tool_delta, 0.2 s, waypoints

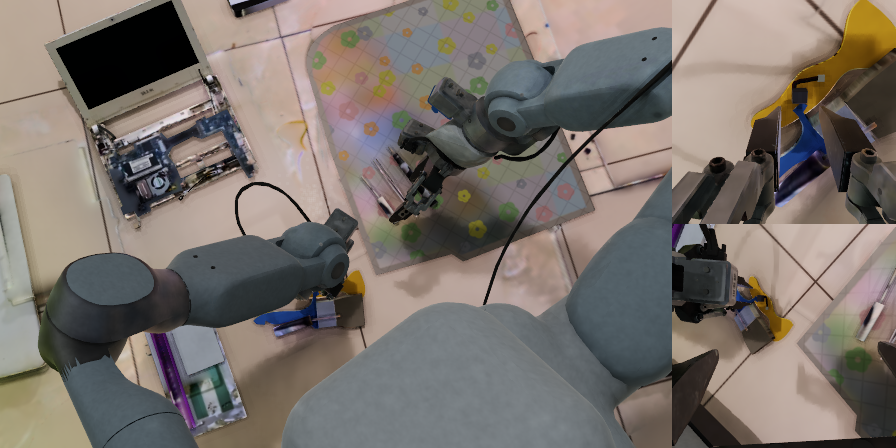R 104 1265 303, -48 83 -27, 37 48 80, 101. L -31 1417 188, 0 100 0, 83 0 -56, 25. Camera 1467, 0 98 20, 100 0 0

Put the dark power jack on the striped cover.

R500500500 L500500506500500500499
